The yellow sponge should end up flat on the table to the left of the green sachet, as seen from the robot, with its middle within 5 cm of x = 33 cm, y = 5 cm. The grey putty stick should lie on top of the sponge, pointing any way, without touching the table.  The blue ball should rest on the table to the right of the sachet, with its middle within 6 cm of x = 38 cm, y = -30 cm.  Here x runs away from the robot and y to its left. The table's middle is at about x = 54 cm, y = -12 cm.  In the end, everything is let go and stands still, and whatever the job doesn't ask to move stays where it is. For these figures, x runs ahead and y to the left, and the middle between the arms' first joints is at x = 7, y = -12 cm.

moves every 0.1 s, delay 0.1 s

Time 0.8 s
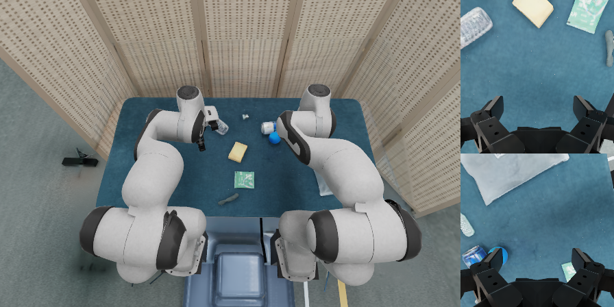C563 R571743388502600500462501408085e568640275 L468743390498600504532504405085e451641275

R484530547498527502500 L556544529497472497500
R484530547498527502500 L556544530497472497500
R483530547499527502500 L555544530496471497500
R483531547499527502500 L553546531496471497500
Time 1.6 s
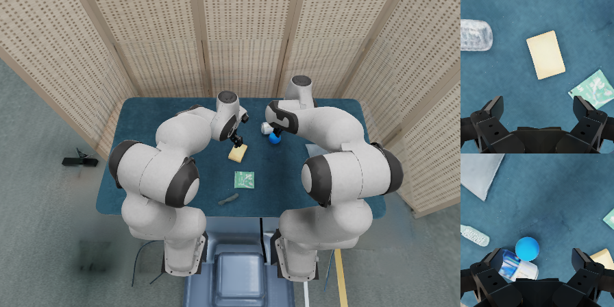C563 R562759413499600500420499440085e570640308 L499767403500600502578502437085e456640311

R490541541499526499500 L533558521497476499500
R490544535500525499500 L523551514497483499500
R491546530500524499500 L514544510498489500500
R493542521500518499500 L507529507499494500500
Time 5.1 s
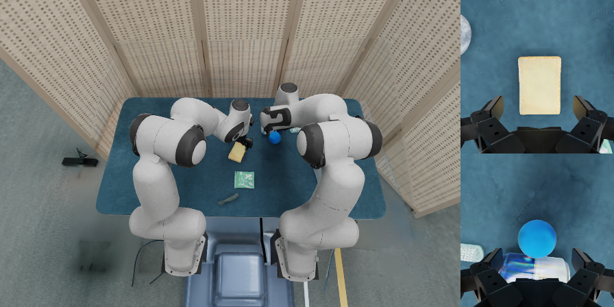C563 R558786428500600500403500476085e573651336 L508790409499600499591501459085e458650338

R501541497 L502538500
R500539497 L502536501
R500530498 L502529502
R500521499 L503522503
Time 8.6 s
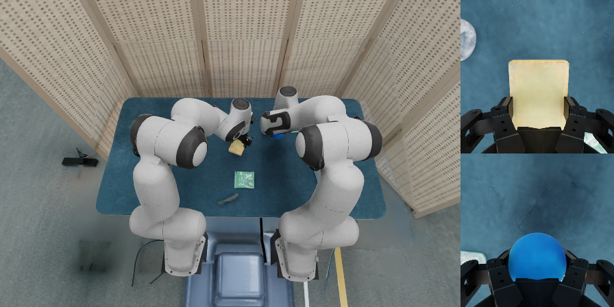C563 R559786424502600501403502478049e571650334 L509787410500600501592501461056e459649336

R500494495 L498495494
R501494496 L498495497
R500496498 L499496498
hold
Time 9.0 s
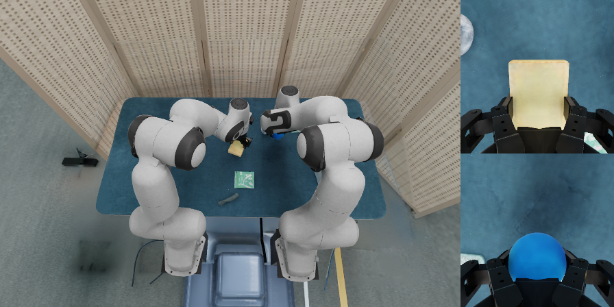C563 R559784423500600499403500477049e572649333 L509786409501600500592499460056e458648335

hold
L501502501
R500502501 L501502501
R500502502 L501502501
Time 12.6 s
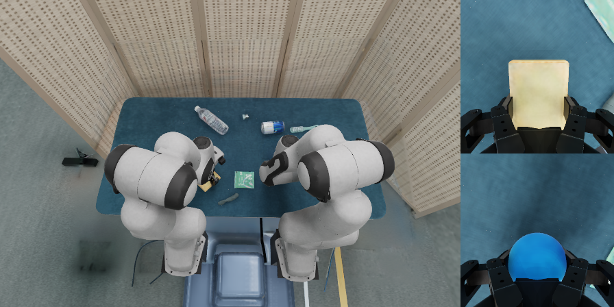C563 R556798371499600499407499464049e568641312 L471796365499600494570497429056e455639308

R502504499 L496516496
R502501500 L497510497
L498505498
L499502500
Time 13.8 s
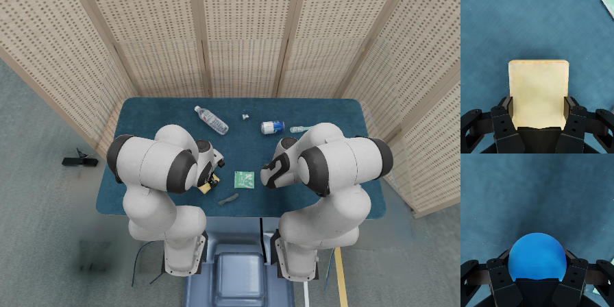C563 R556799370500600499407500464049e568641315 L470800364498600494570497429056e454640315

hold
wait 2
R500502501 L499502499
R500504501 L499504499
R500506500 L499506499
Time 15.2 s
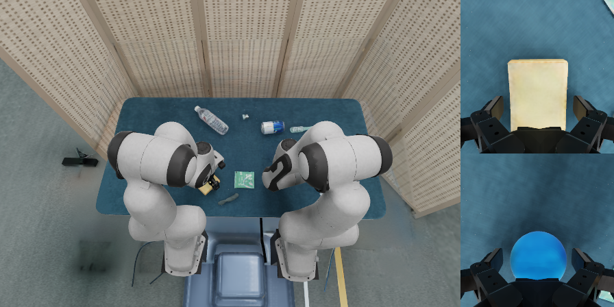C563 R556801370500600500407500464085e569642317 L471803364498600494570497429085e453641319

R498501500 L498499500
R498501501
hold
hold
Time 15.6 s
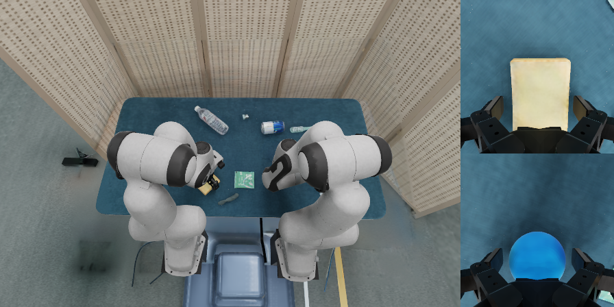C563 R556801370500600500407500464085e569642318 L470803364498600494570497429085e453641319

hold
hold
R500495501 L501488500
R500492501 L502477499
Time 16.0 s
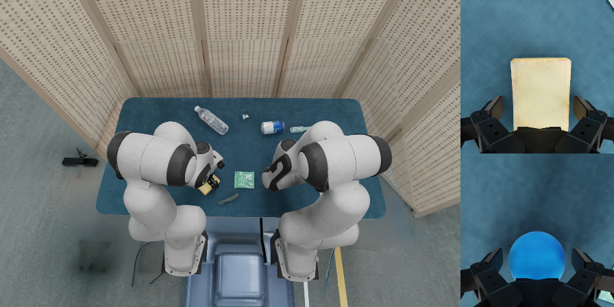C563 R556801370500600500407500464085e569642318 L470803364499600494570496429085e453641318

R500492500 L510464498500503502500
R500492499 L518454497501507503500
R501493499 L521452498502508504500
R502489498 L530459494502509503500
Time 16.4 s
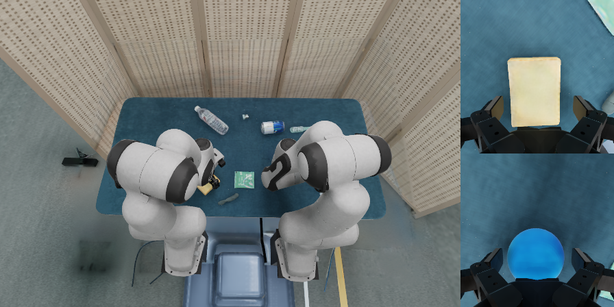C563 R555801371500600501406500465085e569642318 L472796363499600492568495427085e455639308

R503486498 L536468490502510503500
R503483498 L540476486501510503500
R504477498 L542486479500510503500
R504472498 L542492474499509503500
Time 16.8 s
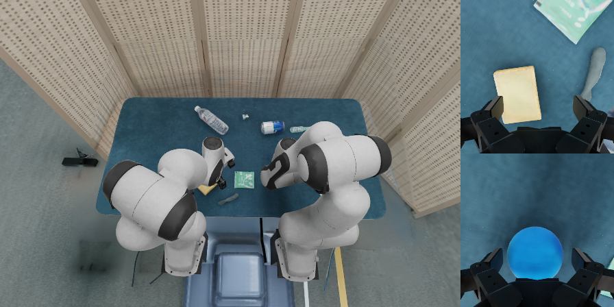C563 R555800371499600500406499465085e568642316 L482788360496600494559498419085e456639292

R503469497 L540496471499508503500
R502462496 L535503468499508503500
R501457495 L531509466500508503500
R500459495 L524511470500506503500
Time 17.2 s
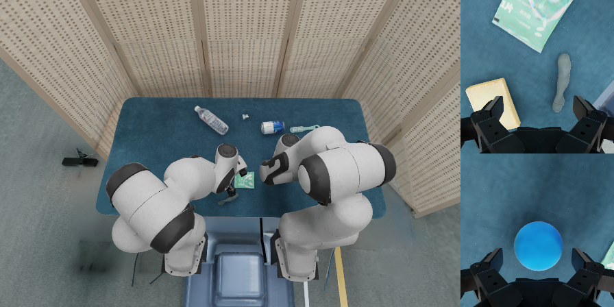C563 R556794372500600500406500466085e568640308 L493788352493600494549498413085e457639289

R500457497 L517522475499505503500
R500459499 L512529480499504502500
R500465498 L508530486499503502500
R499468499 L505529490
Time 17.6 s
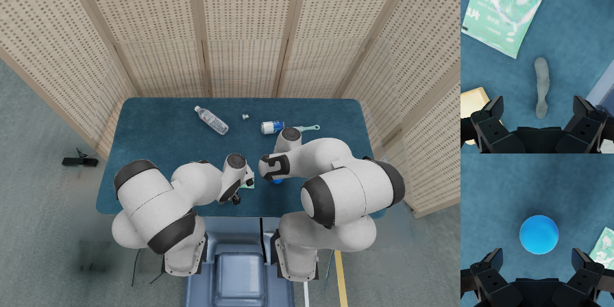C563 R556784373501600500406501465085e567638295 L498792345491599496542500409085e459639291

R498472499 L504525495
R498475498 L503522498
R498479497 L504517499
R498481497 L505513499
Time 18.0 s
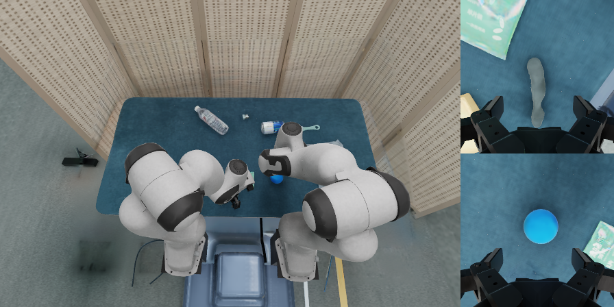C563 R556778375502600501406502465085e567638288 L497798343489599496541501409085e462640302

R498483496 L507510499
R498484496 L508507500
R498484496 L508506501
R497483496 L507506502
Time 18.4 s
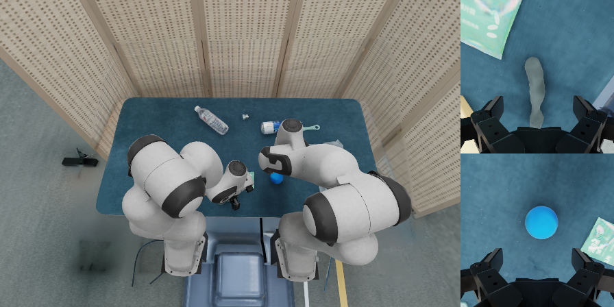C563 R556775376502600501406502466085e567638286 L497801342489599495541500409085e462640308

R498485495 L507505502
R498488494 L506504502
R498490492 L506503503
R499492491498498502500 L506503503
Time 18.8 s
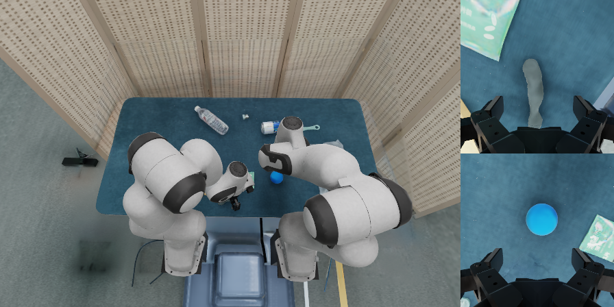C563 R555773377502600501406502466085e567638285 L497802342489599495541500409085e462641311

R499493491498498502500 L505502503
R498493492 L505502502
R499493494 L503502501
R499494496 L502502500
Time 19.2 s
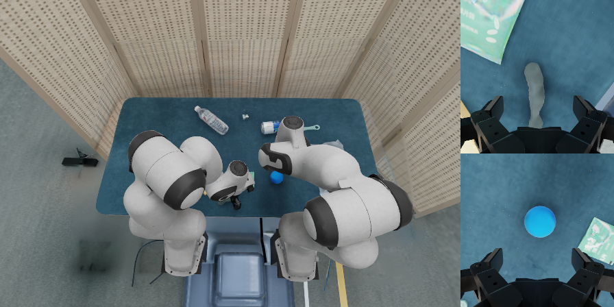C563 R555772376501600499406501465085e567639284 L498802343489599495542500409085e462641312

R500497497
R500500497
R500503498
R501504497 L499499500
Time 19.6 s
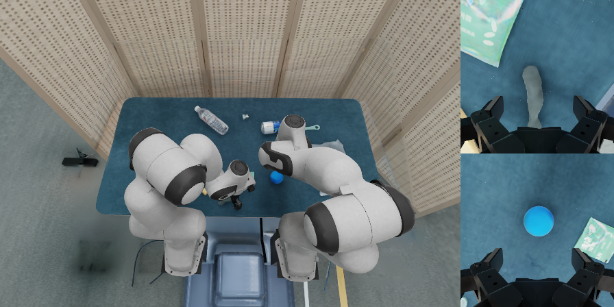C563 R555770376500600500407500464085e567639281 L499803343490599494542499409085e462641315

R500504498 L499499500
R500503499 L499499501
L499499501
R500501502 L499499501
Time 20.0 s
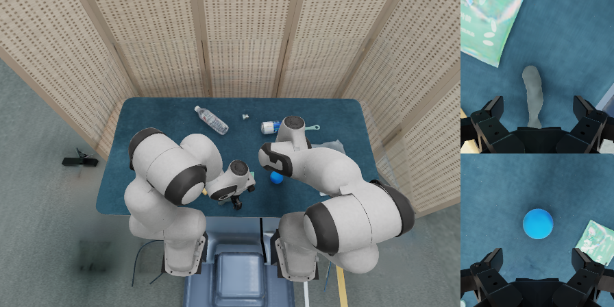C563 R555771375500600499407500464085e567639281 L499803343490599494542499409085e462641315

R500500503 L499499500
R501500503
R501500503
R501501502
hold
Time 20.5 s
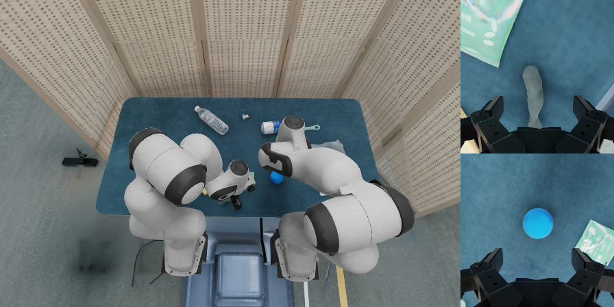C563 R555771375500600499407500464085e567639281 L499803343490599494542499409085e462641315

hold
hold
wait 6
L498499500
L498499500
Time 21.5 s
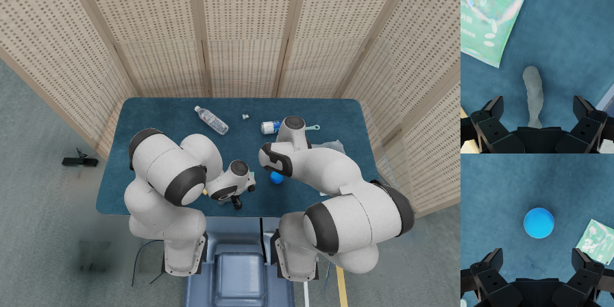C563 R555771375500600500407500464085e567639281 L499802343490599495542499409085e462641314

L498500499
hold
hold
hold
hold
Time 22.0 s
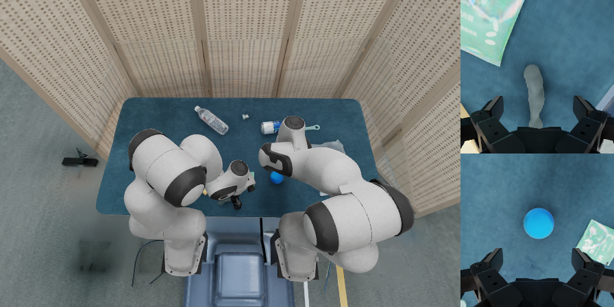C563 R555771375500600499407500464085e567639281 L499802343489599495542500409085e462641314

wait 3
L501499502
L501498503
L502497504
L502497505
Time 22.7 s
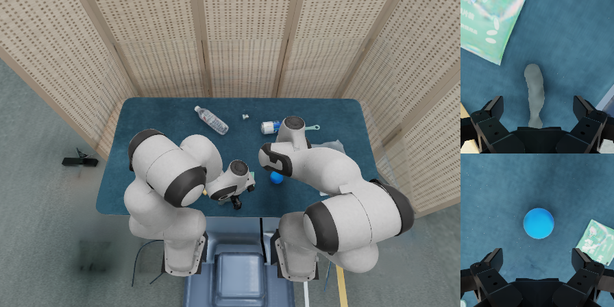C563 R555771375500600499407500464085e567639281 L499802343489599494543500410085e462641313

L502497504500502500460
L501498503500502500460
L501499502499502500460
L501499501499502500460
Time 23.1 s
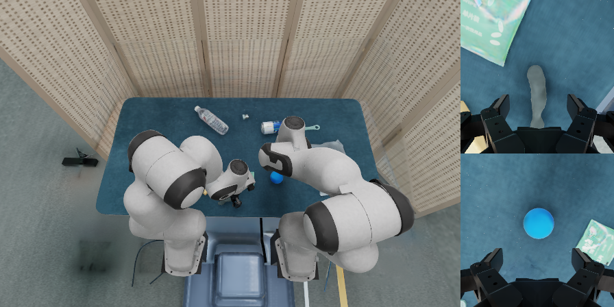C563 R555771375500600499407500464085e567639281 L499802344490599495543500410064e462641312

L501500501499502500460
L501500500499502500469
L501500501499501500481
L501500501500501500495
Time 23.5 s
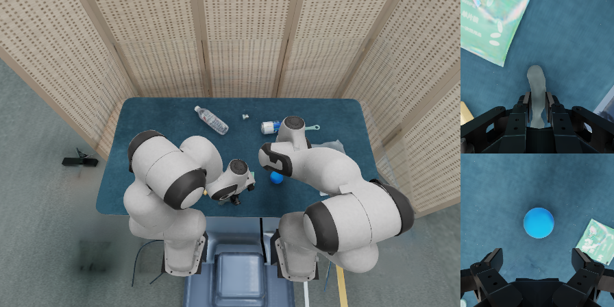C563 R555771375500600500407500464085e567639281 L499802344490599495542499409016e462641312

hold
hold
hold
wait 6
L500491500
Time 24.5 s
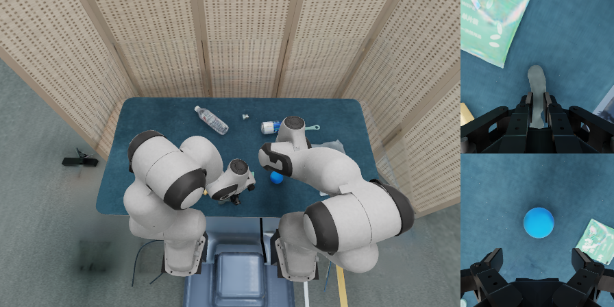C563 R555771375500600500407500464085e567639281 L499801344490599495541500409014e462641312

L500482500
L499467501
L498454502
L499450503504501500500
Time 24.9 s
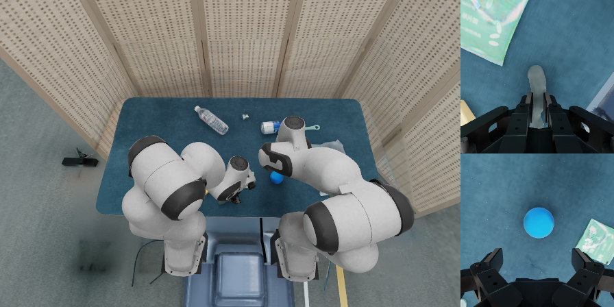C563 R555771375500600500407500464085e567639281 L499798343489599491542496409014e462640304

L500450503505500500500
L500464502504500498500
L500479500502499497500
L500492498500499497500
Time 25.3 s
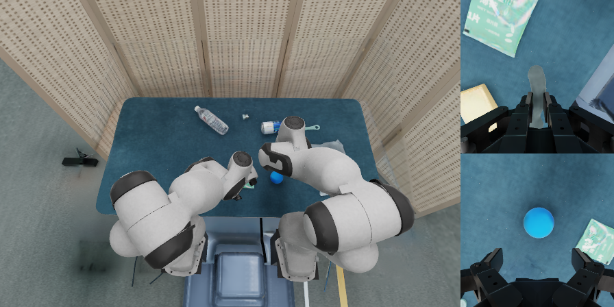C563 R555771375500600500407500464085e567639281 L499785345487599495541501409014e457640282

L499501496498499497500
L500504495498499497500
L500504495498499497500
L500504495498499497500
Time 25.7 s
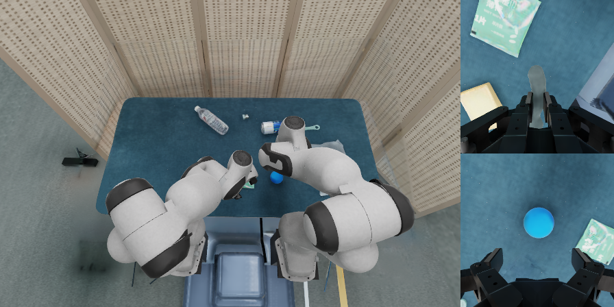C563 R555771375500600500407500464085e567639281 L499783345487599496541502409014e456641279

L500503496
L501502498
L502501500
L502501501
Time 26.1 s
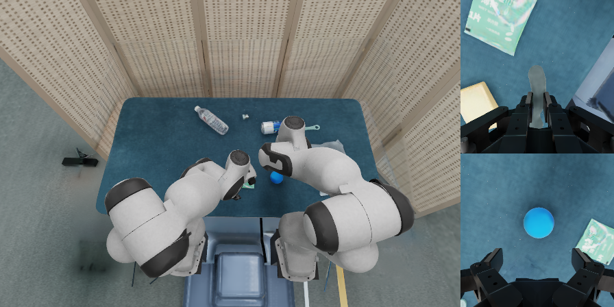C563 R555771375500600500407500464085e567639281 L499784344489599494542499409014e455641279

hold
hold
hold
hold
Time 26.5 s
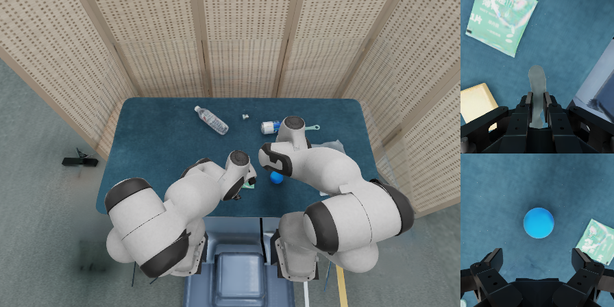C563 R555771375500600499407500464085e567639281 L499784344490599495542500409014e455641279

hold
L495499509500497500500
L490497518500495500500
L478494533500491500500
L468492545500488501500
L455493549500487501500
L448494549500487502500
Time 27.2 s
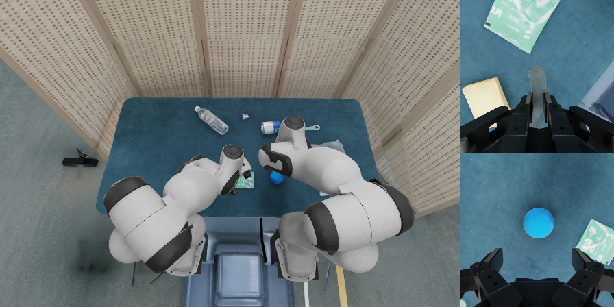C563 R555771375500600499407500464085e567639281 L493783351492599494550499414014e456640281

L447500539499488502500
L448506530499489502500
L458516521499492502500
L466524514499494503500
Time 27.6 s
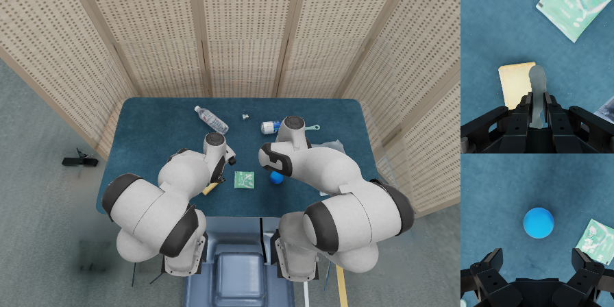C563 R555771375500600499407500464085e567639281 L479783362493600493562499422014e457640286

L478528508499497503500
L487529504
L494523503
L498518503
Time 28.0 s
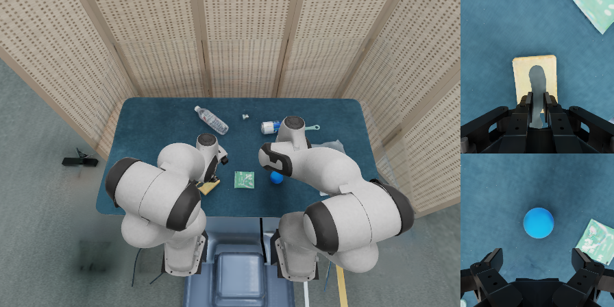C563 R555771375500600499407500464085e567639281 L472790364493599492565499424014e458639297

L499510504
L499503505
L498499506
L498497507
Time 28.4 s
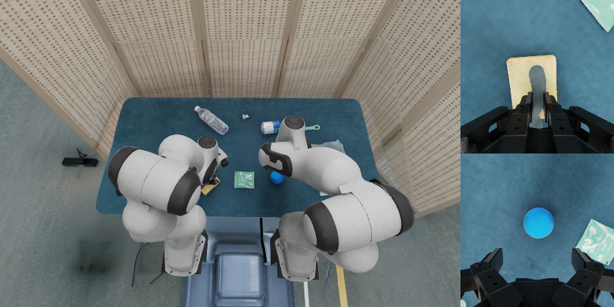C563 R555771375500600499407500464085e567639281 L472794363493599491565497424014e457639304

L498497507
L498497507
L498497507
L498498505
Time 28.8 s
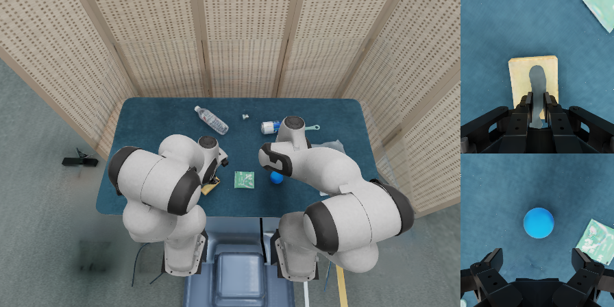C563 R555771375500600499407500464085e567639281 L472794364492599492565499424014e457639304

L499499502
hold
hold
hold
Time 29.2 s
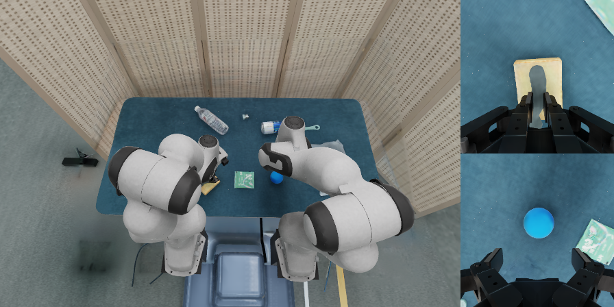C563 R555771375500600499407500464085e567639281 L472794365491599492565500424014e457639305

hold
hold
hold
hold
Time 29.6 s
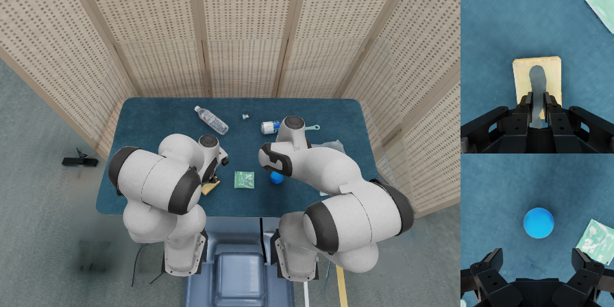C563 R555771375500600499407500464085e567639281 L472794365491599492565500424014e457639305

L500502500
L500505500
L500506500
L501508500
L502507501500500498540
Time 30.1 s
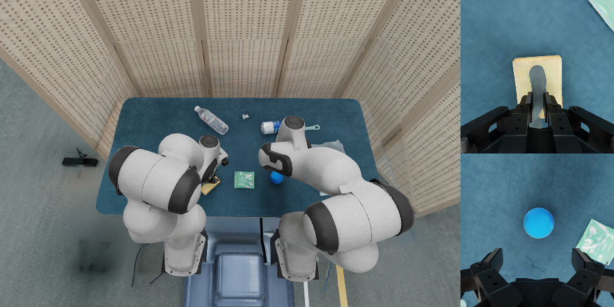C563 R555771375500600499407500464085e567639281 L471794364490599492565500424014e457639305

L502505502500500498540
L502504502501500498540
L502503502501500498535
L501503502501500499524
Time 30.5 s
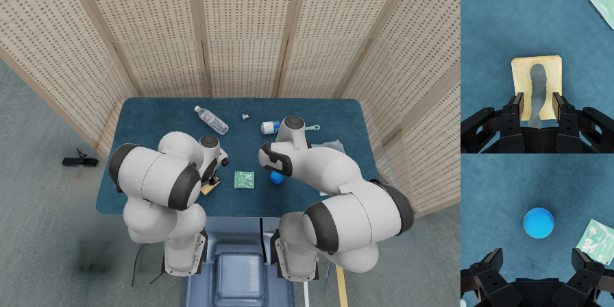C563 R555771375500600499407500464085e567639281 L471795364490599491565500424042e457639307

L501503501500500499512
L500502500
hold
hold
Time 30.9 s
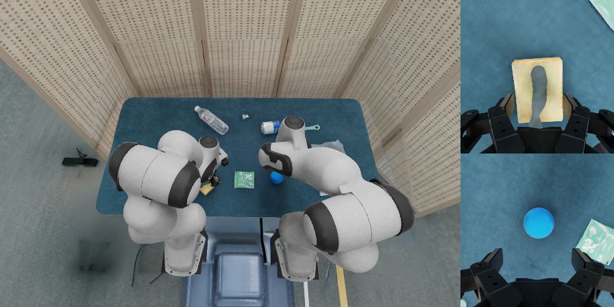C563 R555771375500600499407500464085e567639281 L472796365491599491565499424060e457639308

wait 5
L500489500
L500479500
L501461503500500500508
L502445507501501501508
